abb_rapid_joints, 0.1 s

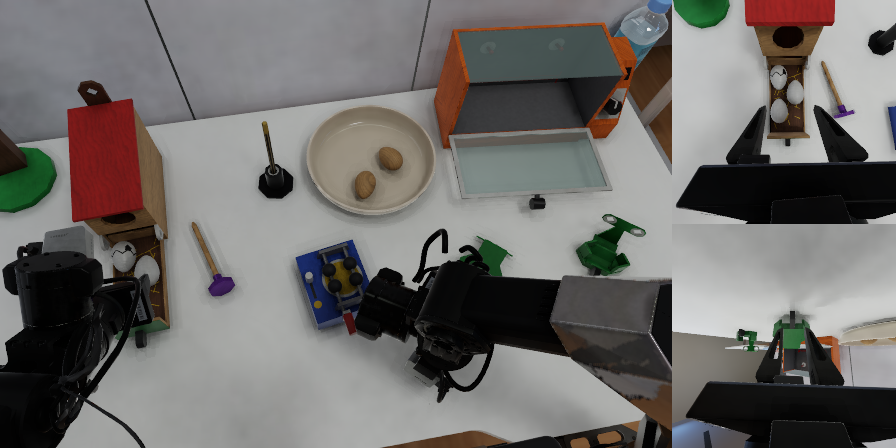R joints 53 114 -73 55 -40 -79, 255 -163 46, 45 -44 -78, 71 71 0, 29. L joints -12 85 -43 3 10 -11, 330 286 97, 68 3 -73, 4 -100 0, 65. Camera 82 49 673, 44 -8 -89, -18 -98 0
T_ROB_R: MoveAbsJ [53.4,114.1,-72.9,54.8,-39.9,-79.0], vmax, fine, tool0;
T_ROB_R: g_MoveTo 29.2;
T_ROB_L: MoveAbsJ [-12.2,85.3,-43.0,2.6,9.9,-11.3], vmax, fine, tool0;
T_ROB_L: g_MoveTo 65.0;

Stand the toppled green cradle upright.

T_ROB_R: MoveAbsJ [53.0,113.9,-72.5,54.4,-39.8,-79.2], vmax, fine, tool0;
T_ROB_R: g_MoveTo 28.3;
T_ROB_L: MoveAbsJ [-12.1,85.7,-43.0,2.2,10.2,-11.5], vmax, fine, tool0;
T_ROB_L: g_MoveTo 63.6;
